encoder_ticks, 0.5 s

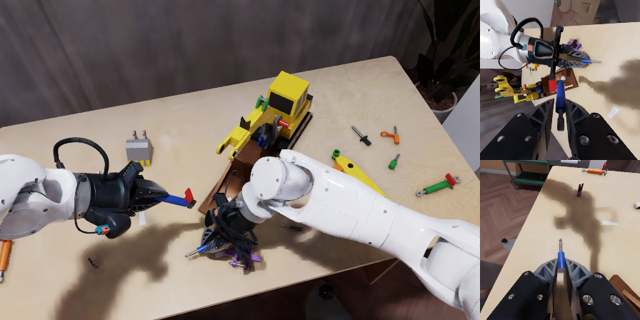R joints -52 -64 31 -85 2 26 61, 370 66 37, -11 63 -77, 99 17 0, 11. L joints -37 -42 70 -100 8 -33 4, 435 143 182, 19 -68 -71, -27 66 -70, 16. Camera 84 62 819, 52 -12 -84, -23 -97 0
1455,1320,2396,1076,2073,2347,2745,11,1628,1576,2848,906,2135,1678,2095,16

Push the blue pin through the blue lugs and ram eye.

1464,1331,2405,1049,2080,2370,2755,0,1628,1576,2848,906,2135,1678,2095,0
